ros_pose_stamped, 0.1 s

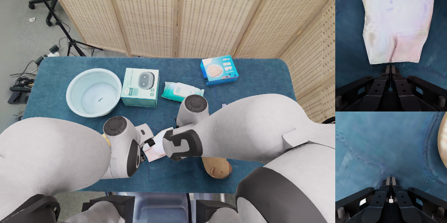R 375 -67 22, -3 4 -100, -83 -56 0, 1. L 272 122 24, -9 -10 -99, -82 -55 13, 1. Camera 155 -3 853, 37 1 -93, 5 -100 0
right_pose: {position: {x: 0.3746, y: -0.0667, z: 0.0223}, orientation: {x: -0.882, y: 0.470, z: 0.023, w: 0.011}}
right_gripper: {position: 0.0013}
left_pose: {position: {x: 0.2723, y: 0.1225, z: 0.0245}, orientation: {x: 0.881, y: -0.469, z: -0.017, w: 0.063}}
left_gripper: {position: 0.0014}

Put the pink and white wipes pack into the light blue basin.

right_pose: {position: {x: 0.3754, y: -0.0635, z: 0.0194}, orientation: {x: -0.882, y: 0.471, z: 0.022, w: 0.010}}
right_gripper: {position: 0.0003}
left_pose: {position: {x: 0.2731, y: 0.1226, z: 0.0215}, orientation: {x: 0.881, y: -0.469, z: -0.017, w: 0.063}}
left_gripper: {position: 0.0000}
